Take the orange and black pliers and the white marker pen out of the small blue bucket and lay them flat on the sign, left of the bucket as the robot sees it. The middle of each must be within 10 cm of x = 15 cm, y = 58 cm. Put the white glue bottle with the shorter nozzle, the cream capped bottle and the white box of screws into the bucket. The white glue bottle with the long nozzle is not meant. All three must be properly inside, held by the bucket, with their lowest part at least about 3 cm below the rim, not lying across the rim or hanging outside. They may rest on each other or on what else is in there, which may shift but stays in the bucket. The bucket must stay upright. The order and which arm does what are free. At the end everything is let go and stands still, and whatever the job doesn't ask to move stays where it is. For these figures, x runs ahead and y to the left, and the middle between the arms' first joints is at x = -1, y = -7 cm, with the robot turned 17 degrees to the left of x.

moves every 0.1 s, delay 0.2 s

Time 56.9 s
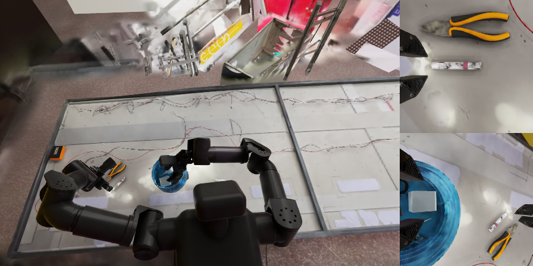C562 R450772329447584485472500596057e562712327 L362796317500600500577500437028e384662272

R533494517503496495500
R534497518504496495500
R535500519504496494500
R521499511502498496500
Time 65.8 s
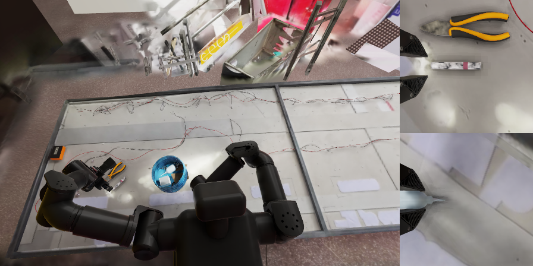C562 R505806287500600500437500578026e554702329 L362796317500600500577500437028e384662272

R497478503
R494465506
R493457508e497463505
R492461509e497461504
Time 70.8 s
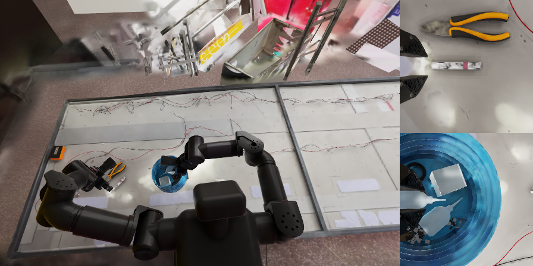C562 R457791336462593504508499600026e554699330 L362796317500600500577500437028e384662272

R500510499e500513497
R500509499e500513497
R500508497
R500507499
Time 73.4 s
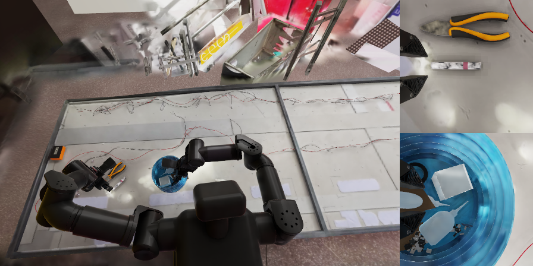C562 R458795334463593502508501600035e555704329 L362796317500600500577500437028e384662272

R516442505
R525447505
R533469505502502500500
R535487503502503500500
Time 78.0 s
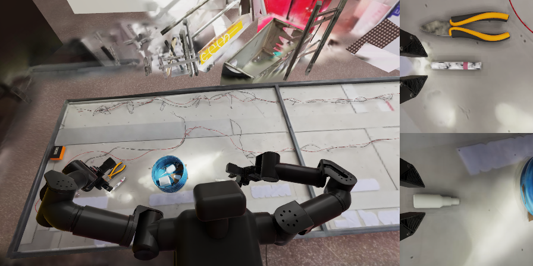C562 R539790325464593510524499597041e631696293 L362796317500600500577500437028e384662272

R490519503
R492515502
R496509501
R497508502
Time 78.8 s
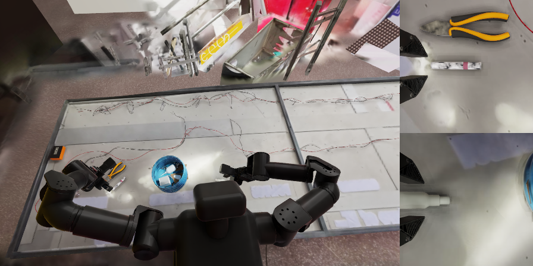C562 R533801327463593509524500597049e625702300 L362796317500600500577500437028e384662272

R498506501
R498506501
R498505501
R499503501
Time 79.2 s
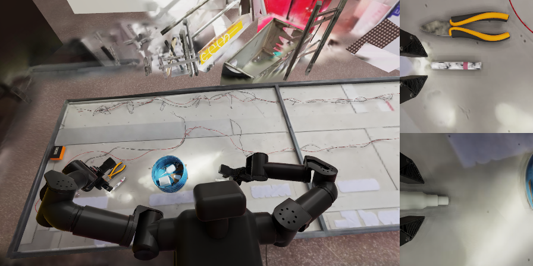C562 R532803327463593509524500597049e624703301 L362796317500600500577500437028e384662272

hold
hold
hold
R501500501500500500460
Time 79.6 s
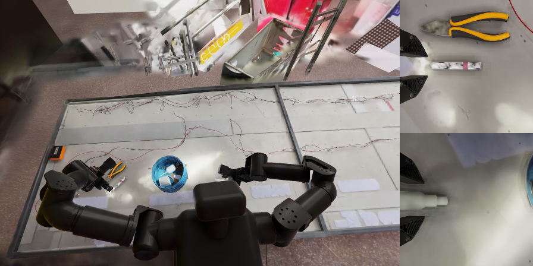C562 R531804327463593509524500597049e623704301 L362796317500600500577500437028e384662272

R500500500500500500460
R500500500500500500460
R501500500500500500475
R501500500500500500475
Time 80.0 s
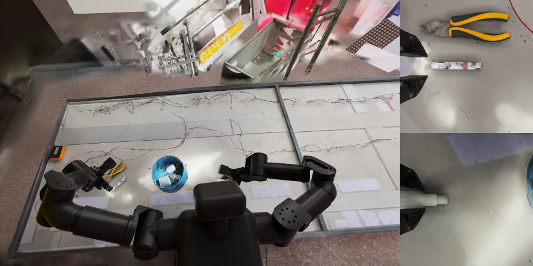C562 R531804327463593509524500597026e623704301 L362796317500600500577500437028e384662272

R500500500500500500475
R499489500
R497478500
R495463504
R494455506
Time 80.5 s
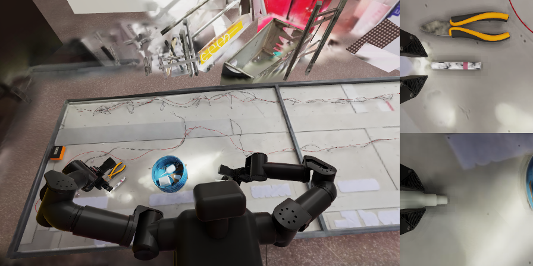C562 R531802326463593508524501597026e623703301 L362796317500600500577500437028e384662272

R494459508
R495466508
R498481505
R499492504
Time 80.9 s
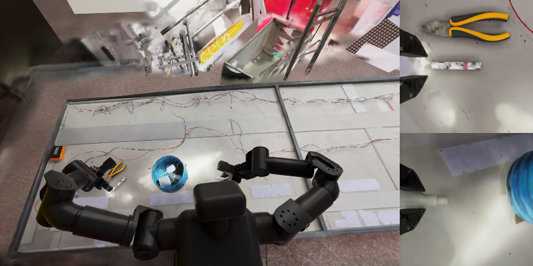C562 R529788326463593508524501597026e624698303 L362796317500600500577500437028e384662272

R501498502
hold
hold
hold
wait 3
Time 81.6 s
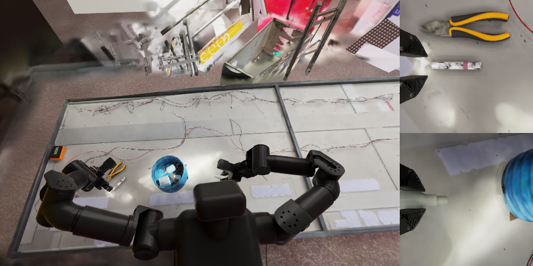C562 R529784328463593509524500597026e623696304 L362796317500600500577500437028e384662272

hold
R487494501501499500490
R474488502502497500490
R465484505503496500490
R465484506503496500490
R465484507503496500490
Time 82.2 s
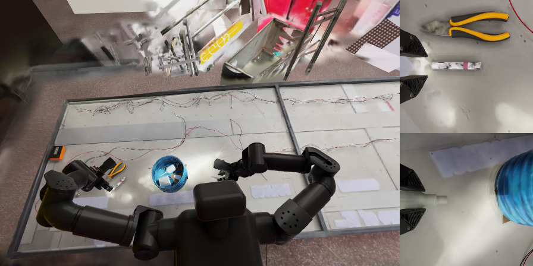C562 R522782327464593509522499598026e619696308 L362796317500600500577500437028e384662272

R466485506503496500490
R465484506503496500490
R466485506503496500490
R465486507503496500490
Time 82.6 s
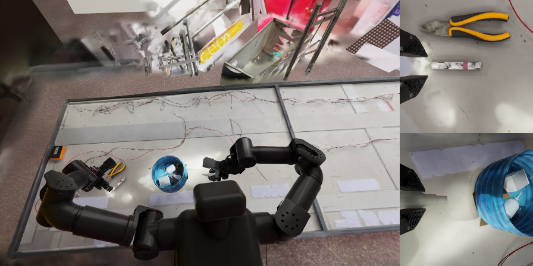C562 R509776329463593510517496599026e607696319 L362796317500600500577500437028e384662272

R464488506503496500490
R464488505503496500490
R464491505503496500490
R463493506503496500490
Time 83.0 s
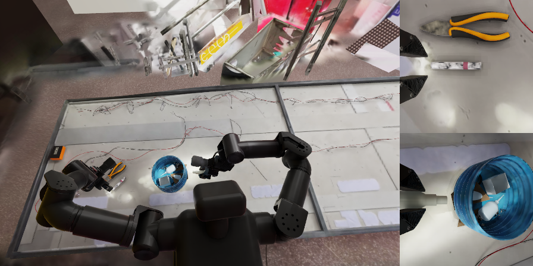C562 R495770331463592511511493599026e594693326 L362796317500600500577500437028e384662272

R464494506503496500490
R464497506503496500490
R463499506503496500490
R463500504502496500490
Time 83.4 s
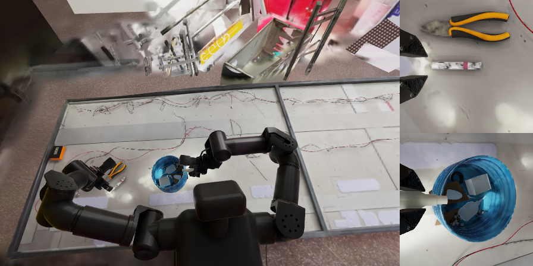C562 R481767334462592512506489599026e580691330 L362796317500600500577500437028e384662272

R464503505502496500490
R464505505503496499490
R465506504502497499490
R475518503
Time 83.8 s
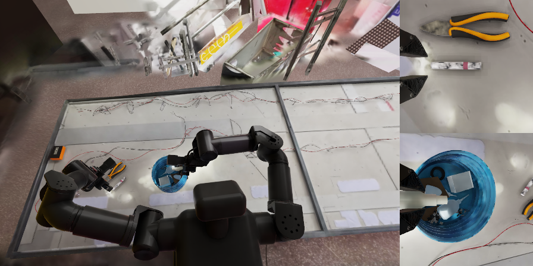C562 R467768336462591513500486599026e566690332 L362796317500600500577500437028e384662272

R486531503501499500490
R492537499
R495537497
R497535498
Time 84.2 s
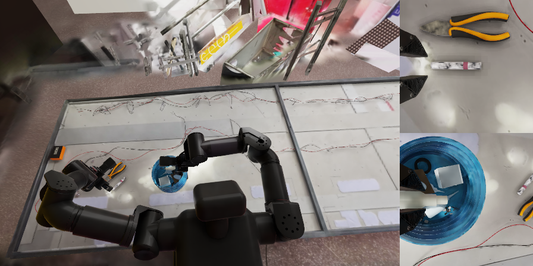C562 R458775338462591514497483599026e557693331 L362796317500600500577500437028e384662272

R500532497
R499526497
R499515498
R499513498
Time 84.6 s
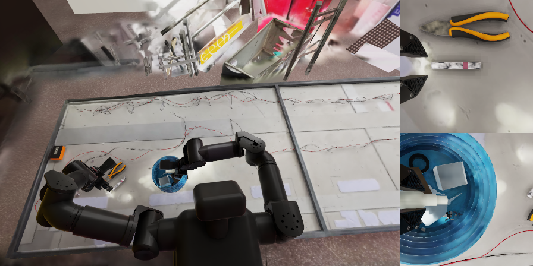C562 R457788338462591514497484599026e555699330 L362796317500600500577500437028e384662272

R498512498e501514497
R500514498e501515496
R499511496
R499508499
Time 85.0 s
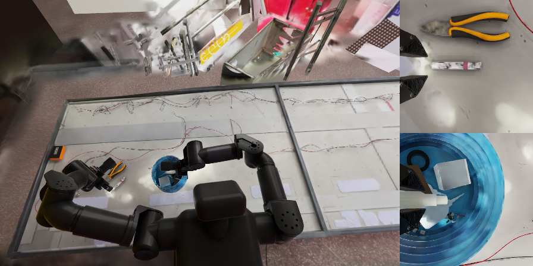C562 R457792338462591514497483599026e555702329 L362796317500600500577500437028e384662272

R499508499
R499508498
R499508498
R499507498e501511497
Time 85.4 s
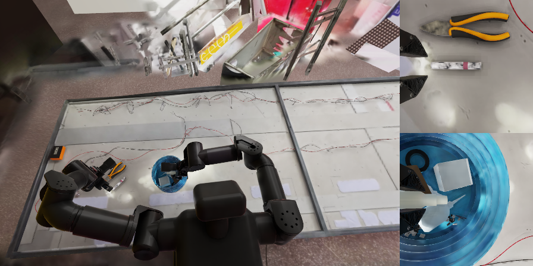C562 R457795338462591514497484599026e555705329 L362796317500600500577500437028e384662272

R499505499e501510497
R499503497
hold
hold
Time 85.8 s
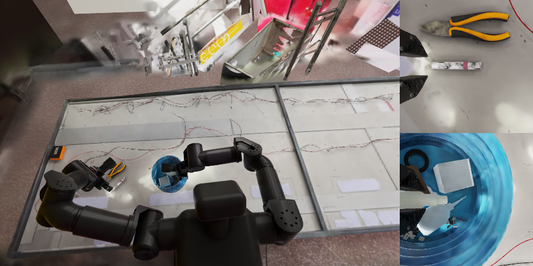C562 R456797338462591514497484599026e554708328 L362796317500600500577500437028e384662272

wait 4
R500500500500500500514
R500500500500500500510
R500500500500500500509
hold
hold
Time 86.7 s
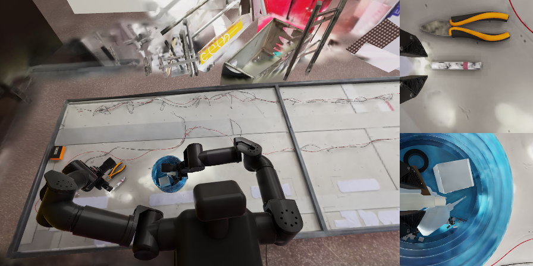C562 R456797338462591514497484599033e554708328 L362796317500600500577500437028e384662272

hold
hold
R501488499
R503475498
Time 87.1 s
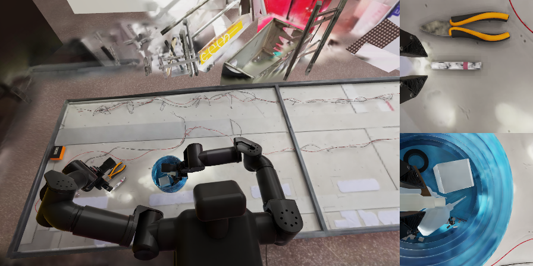C562 R456797338462591514497484599034e555708328 L362796317500600500577500437028e384662272

R503459500
R504450501
R505446502
R506446501
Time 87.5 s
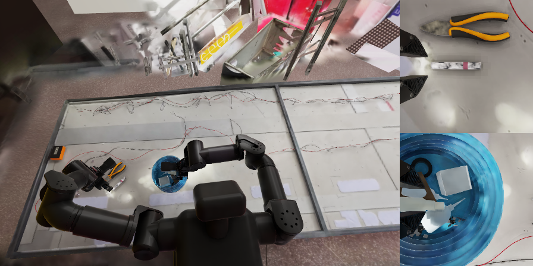C562 R458787336463592512497485599034e557704329 L362796317500600500577500437028e384662272

R511449499
R516451496
R519460495e520465505
R518467495e521462503
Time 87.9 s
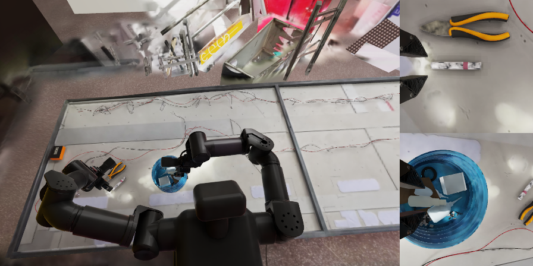C562 R463768334462592512497486599034e560695331 L362796317500600500577500437028e384662272

R512482502503500500500
R504493503
hold
hold
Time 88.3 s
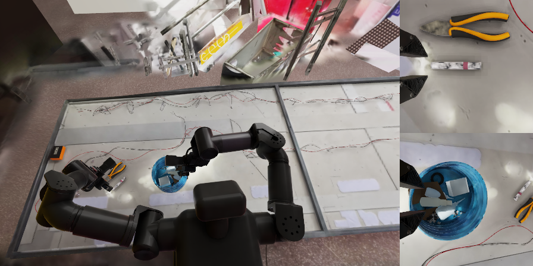C562 R468757332462591513497485599034e566685332 L362796317500600500577500437028e384662272

hold
hold
hold
hold
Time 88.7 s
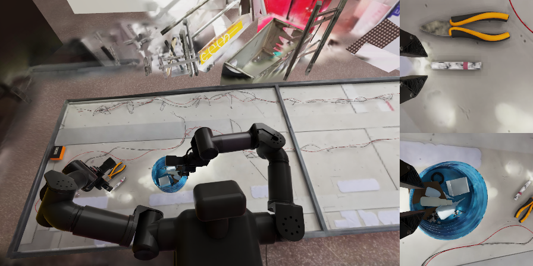C562 R468757332462591514497484599034e566685332 L362796317500600500577500437028e384662272

hold
hold
hold
hold
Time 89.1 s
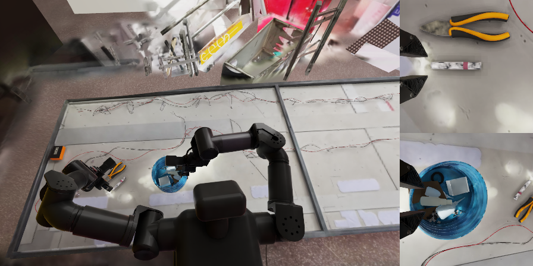C562 R468757332462591514497484599034e566685332 L362796317500600500577500437028e384662272

hold
hold
hold
hold
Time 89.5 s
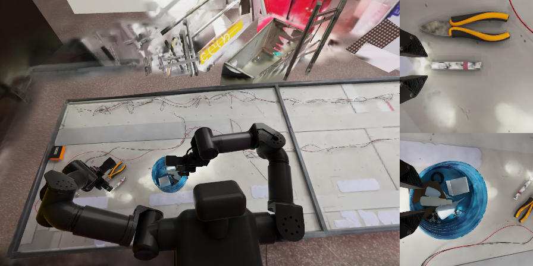C562 R468757332462591514497484599034e566685332 L362796317500600500577500437028e384662272

done
